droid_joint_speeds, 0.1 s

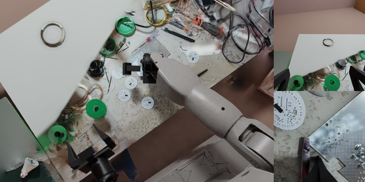R joints -11 6 14 63 77 -47 68, 526 -58 13, 0 1 -100, 83 -56 0, 0. L joints -31 3 3 -126 5 26 0, 449 248 316, 94 1 -35, 2 -100 3, 90. Camera 375 115 1485, 8 -6 -99, -55 -84 1

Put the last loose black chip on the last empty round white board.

[0.05, -0.03, -0.05, 0.08, -0.01, 0.00, -0.04, 0.99, 0.00, 0.00, 0.00, 0.00, 0.00, 0.00, 0.00, 0.01]
